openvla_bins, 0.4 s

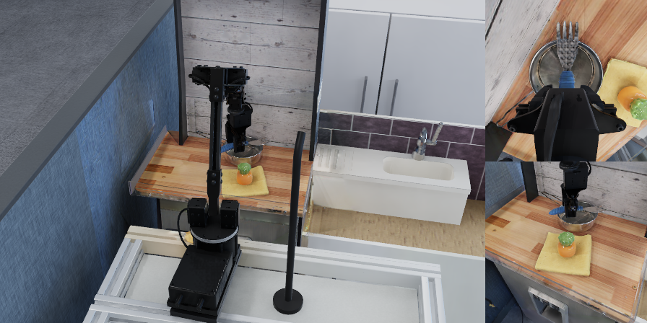R -18 -47 1514, -1 81 58, 39 54 -75, 37. Camera 895, 0 -81 -58

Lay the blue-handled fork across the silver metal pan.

127 115 119 129 128 128 202
